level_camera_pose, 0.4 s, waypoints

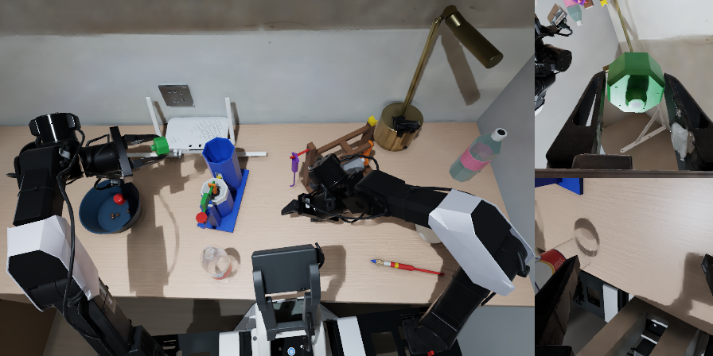R 43 728 276, -57 82 7, 82 57 0, 83. L -256 545 364, 84 33 43, -32 -33 89, 36. Camera 851, -4 88 46, 100 5 0
R511682319443582507582557500083 L436636341584533543468467589036

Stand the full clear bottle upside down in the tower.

R488683309430563467569550447083 L436636341584533543467467589016
